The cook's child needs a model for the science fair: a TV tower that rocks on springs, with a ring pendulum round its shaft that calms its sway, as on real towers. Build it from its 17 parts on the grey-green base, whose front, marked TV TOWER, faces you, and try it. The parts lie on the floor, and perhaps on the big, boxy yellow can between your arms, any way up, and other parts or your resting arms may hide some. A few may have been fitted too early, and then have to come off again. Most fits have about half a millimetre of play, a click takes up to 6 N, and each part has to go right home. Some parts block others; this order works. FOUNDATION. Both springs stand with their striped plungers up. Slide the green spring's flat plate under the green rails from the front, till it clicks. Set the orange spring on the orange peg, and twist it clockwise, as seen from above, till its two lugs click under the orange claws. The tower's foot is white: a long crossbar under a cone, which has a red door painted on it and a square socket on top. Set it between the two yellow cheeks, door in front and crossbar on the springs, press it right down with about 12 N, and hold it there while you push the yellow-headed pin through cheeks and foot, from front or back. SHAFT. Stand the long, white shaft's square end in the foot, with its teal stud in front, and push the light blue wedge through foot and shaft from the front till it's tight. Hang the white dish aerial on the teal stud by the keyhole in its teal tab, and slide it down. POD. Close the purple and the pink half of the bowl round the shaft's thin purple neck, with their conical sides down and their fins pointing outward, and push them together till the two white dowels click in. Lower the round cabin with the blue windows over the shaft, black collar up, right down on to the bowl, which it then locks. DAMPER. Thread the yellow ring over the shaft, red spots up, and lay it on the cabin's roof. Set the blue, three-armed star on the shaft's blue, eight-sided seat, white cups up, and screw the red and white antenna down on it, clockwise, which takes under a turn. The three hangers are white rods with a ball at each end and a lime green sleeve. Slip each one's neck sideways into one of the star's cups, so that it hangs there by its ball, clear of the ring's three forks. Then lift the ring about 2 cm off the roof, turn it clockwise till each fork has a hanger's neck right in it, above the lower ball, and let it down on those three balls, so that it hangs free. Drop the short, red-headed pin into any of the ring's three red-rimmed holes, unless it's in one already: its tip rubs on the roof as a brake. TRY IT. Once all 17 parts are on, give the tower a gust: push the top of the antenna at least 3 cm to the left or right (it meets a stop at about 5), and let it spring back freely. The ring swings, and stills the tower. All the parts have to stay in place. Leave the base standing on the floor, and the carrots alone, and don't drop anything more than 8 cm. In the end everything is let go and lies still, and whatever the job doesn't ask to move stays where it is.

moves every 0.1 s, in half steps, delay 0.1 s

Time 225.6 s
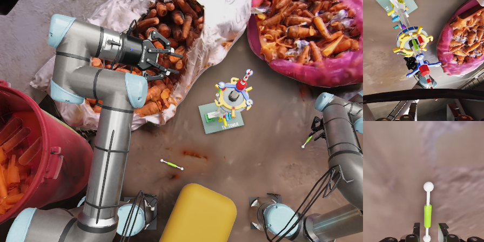C576 R660811308467587462575500434026 L499671337586551500520467592041

R486538482
R490526488
R494514492500498500474
R497508497500498500474
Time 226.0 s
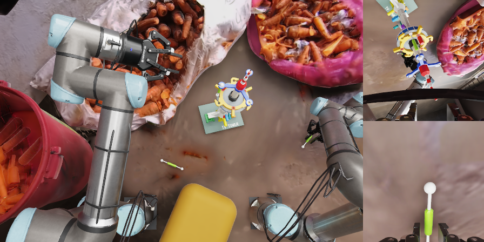C576 R658816306467587462575500434026 L499671337586551500520467592041

R498504498500498500474
hold
R500502498500500500485
R500502500500500500490
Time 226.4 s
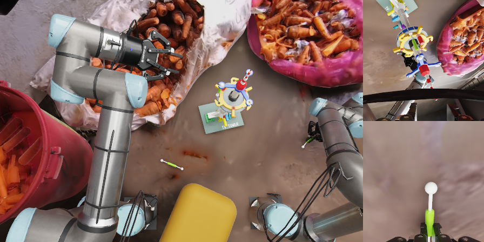C576 R658816306467587462576500435010 L499671337586551500520467592041

R500502500500500500490
R500502500500500500490
R498470500
R496438501502498500490
R472408516515484505490
R449384536530472511490
R411372560551452520490
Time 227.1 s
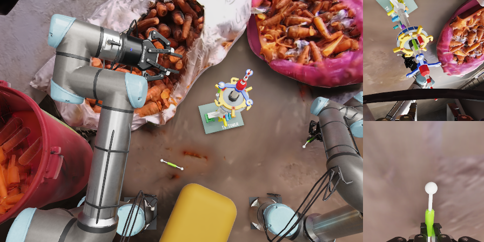C576 R656809306467587464578503437010 L499671337586551500520467592041

R380364578568436528490
R357360589581424533490
R345356598588416536490
R338354601592414537490
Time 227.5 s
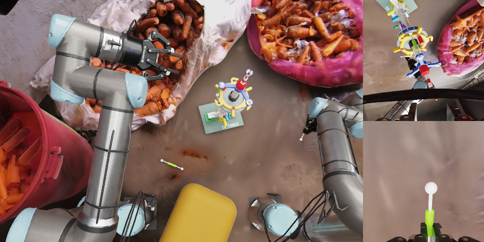C576 R642793316464591480589527464010 L499671337586551500520467592041

R334352602594412538490
R332352601594410538490
R332352601594410538490
R330350601594410540490
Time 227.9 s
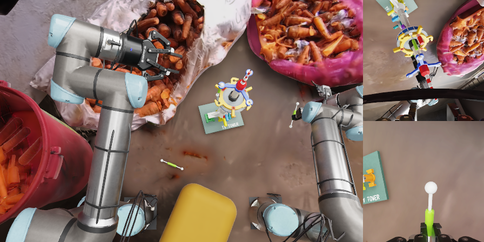C576 R622776329453588500588546513010 L499671337586551500520467592041

R330350601594410540490
R329346603596410540490
R330346601596410540490
R332346601596410540490
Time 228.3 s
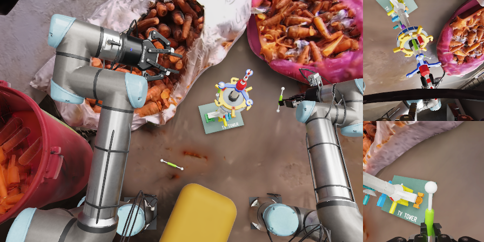C576 R602759341437577512566545561010 L499671337586551500520467592041

R332348600596410540490
R332350598594412540490
R333352594594414540490
R355380560575430531490
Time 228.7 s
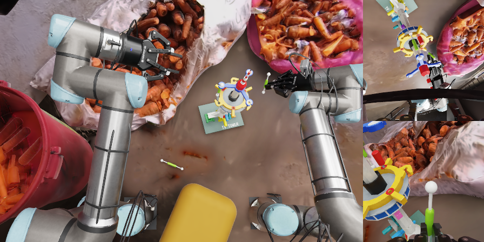C576 R581742353421560511530522593010 L499671337586551500520467592041

R375406527558446523490
R415440505538466515490
R446464496523480509490
R470478495511490505490
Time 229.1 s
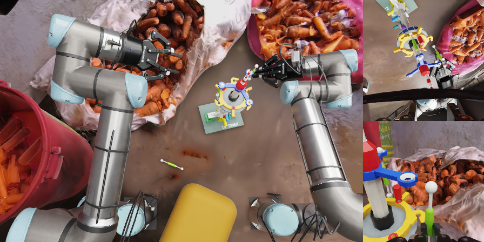C576 R568732357414550506508501600010 L499671337586551500520467592041

R486486499505496503490
R494490499
R498492500
R498494500
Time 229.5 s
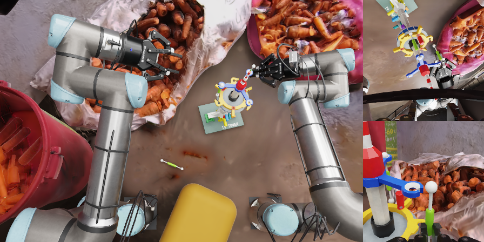C576 R566730356413549506506499600010 L499671337586551500520467592041

R500496500
hold
hold
hold
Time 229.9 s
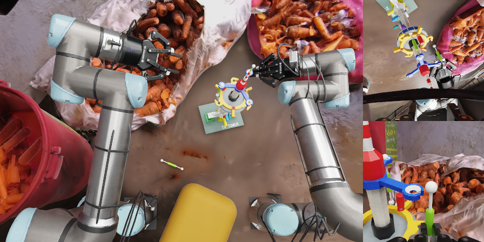C576 R566730356413549506506499600010 L499671337586551500520467592041

hold
R498502498
R495502493500500498490
R494502490
R491504486
R489504485
R489502483
R489502483
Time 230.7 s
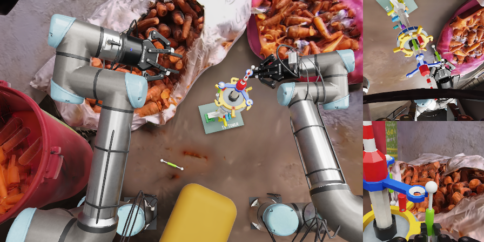C576 R565730355413549506506499600010 L499671337586551500520467592041

R489502483
R489502483
R489502483
R491506486
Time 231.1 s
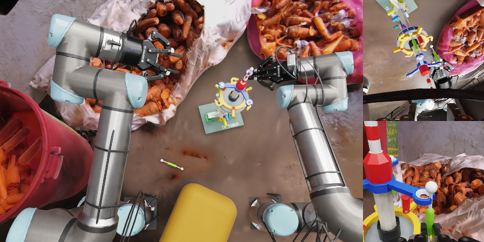C576 R564730353413549506506499600010 L499671337586551500520467592041

R492510488
R494516492
R497518495
R497516497
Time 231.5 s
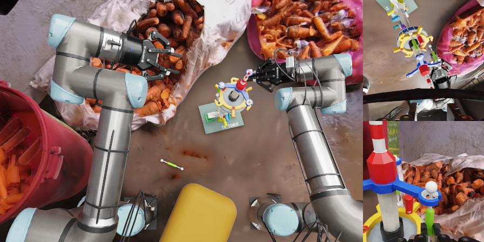C576 R563731352413549506506499600010 L499671337586551500520467592041

R498512498
R498510500
R500508500
R500506500
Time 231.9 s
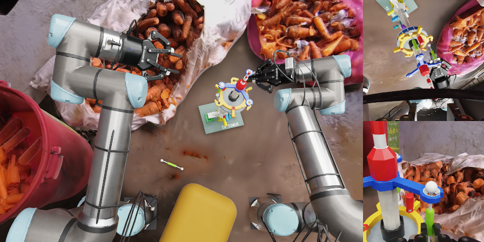C576 R563731351413549506506498600010 L499671337586551500520467592041

R500506500
R500506500
R500504500
hold
hold
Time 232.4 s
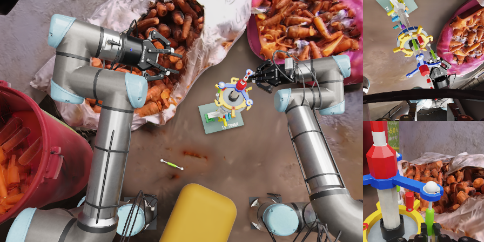C576 R563732351413549506506499600010 L499671337586551500520467592041

hold
hold
R500498500500500500516
R500498500500500500516
R500498500500500500516
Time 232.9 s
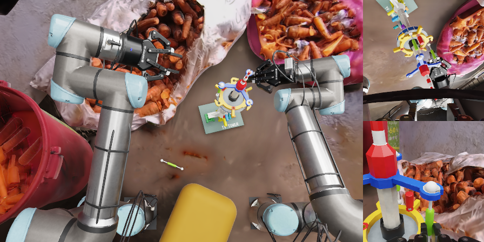C576 R563732351413549506506499600010 L499671337586551500520467592041

R500498500500500500516
R525484497500500500511
R552468495
R570466464497500487500
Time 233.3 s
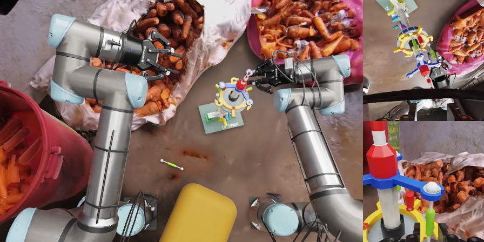C576 R564732351413550506506499600026 L499671337586551500520467592041

R580466434493502476500
R563490383485502458500
R544510342478502442500
R518530311474504433500
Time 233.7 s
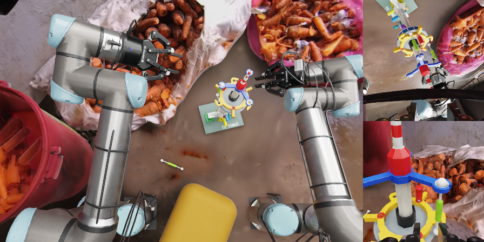C576 R572729342420559504507502600026 L499671337586551500520467592041

R497546294471504428500
R473558293471506428500
R454566297471506428500
R427580313474510426500
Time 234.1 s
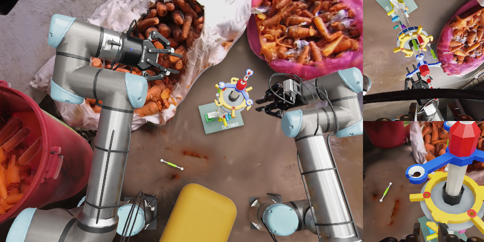C576 R570734318441581496510513599026 L499671337586551500520467592041

R407592329476510425500
R386606360483512422500
R371616383489512420500
R357624408495508421500
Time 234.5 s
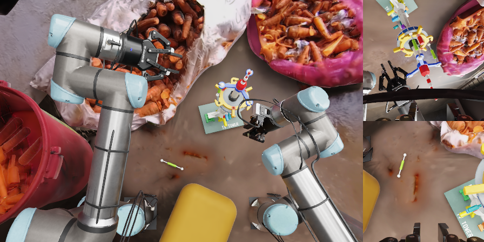C576 R558746298469594488519518596026 L499671337586551500520467592041

R348630427501504422500
R343636440502500429500
R342642448501496433500
R343646452493492439500
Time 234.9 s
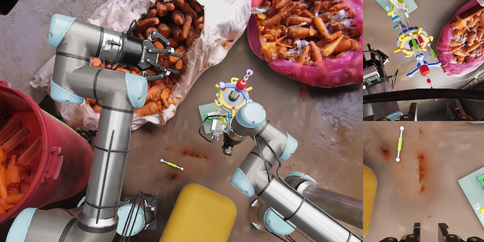C576 R540761290500599487525512596026 L499671337586551500520467592041

R344650455488492444500
R343652459481494447500
R341652460477498450500
R336646463477504448500
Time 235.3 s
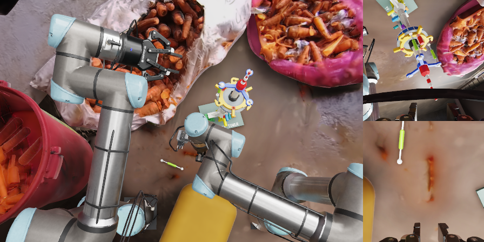C576 R521779285523596482525512596026 L499671337586551500520467592041

R332642464482510445500
R330634464491514441500
R330628464501514439500
R352608467506512444500
